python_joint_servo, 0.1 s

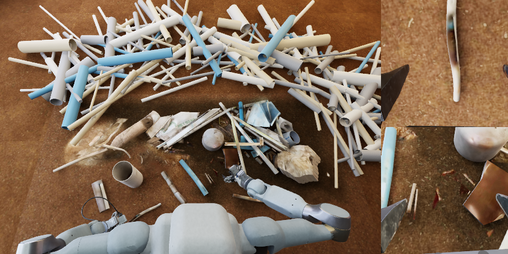R joints -19 10 -65 118 58 -13 13, 358 -235 227, 52 33 -79, 63 -77 9, 100. L joints 0 10 113 -104 -25 -3 5, 54 437 127, 14 -23 -96, -86 -52 0, 100. Camera 77 30 1567, 41 -1 -91, -1 -100 1
right.servo_j([-0.338, 0.170, -1.136, 2.060, 1.012, -0.220, 0.231])
right.gripper.move(0.100)
left.servo_j([-0.007, 0.182, 1.977, -1.814, -0.435, -0.059, 0.089])
left.gripper.move(0.100)

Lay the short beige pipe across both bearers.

right.servo_j([-0.421, 0.129, -1.123, 1.809, 0.808, -0.025, 0.014])
right.gripper.move(0.101)
left.gripper.move(0.101)
